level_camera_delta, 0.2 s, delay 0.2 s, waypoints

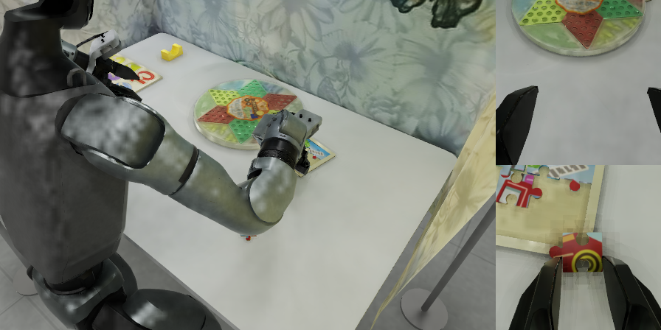R 105 547 560, 37 83 41, 74 -1 -67, 28. L -242 452 707, 79 58 19, 25 -1 -97, 81. Camera 579, 0 70 72, 100 0 0

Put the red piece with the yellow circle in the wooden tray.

R511498531500515500496 L500500500500501500501
